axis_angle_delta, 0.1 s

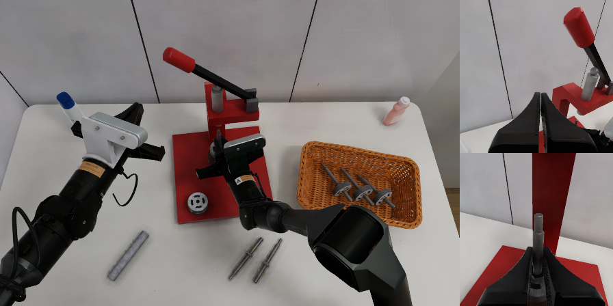R 454 19 139, 91 35 -23, 36 -93 0, 10. L 387 163 376, 93 -33 -12, -34 -94 0, 0. Camera 6 5 927, 47 -1 -88, -2 -100 0

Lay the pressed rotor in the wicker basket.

right position: -0.4 -2.1 3.0; rotation: 0.43 -0.89 -0.14 2.6; gripper: 0.0
